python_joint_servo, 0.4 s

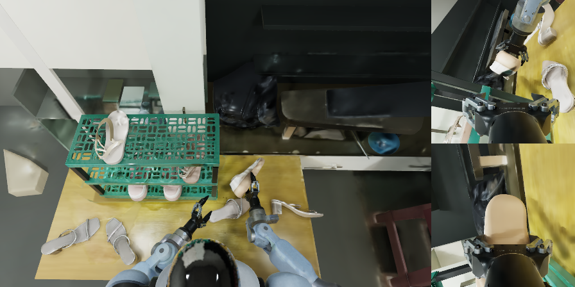R joints -67 47 -6 111 141 31 -10, 508 -183 166, 97 13 -22, -24 18 -95, 94. L joints 83 -52 3 -128 55 14 6, 364 2 212, 79 -56 -26, -40 -14 -91, 103. Camera 22 -17 1361, 49 0 -87, 1 -100 1
right.servo_j([-1.171, 0.826, -0.104, 1.930, 2.459, 0.548, -0.177])
right.gripper.move(0.094)
left.servo_j([1.445, -0.911, 0.054, -2.230, 0.955, 0.237, 0.104])
left.gripper.move(0.103)

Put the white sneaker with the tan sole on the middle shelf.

right.servo_j([-1.177, 0.828, -0.095, 1.934, 2.456, 0.543, -0.180])
right.gripper.move(0.054)
left.servo_j([1.084, -1.048, 0.299, -2.138, 1.299, 0.243, 0.430])
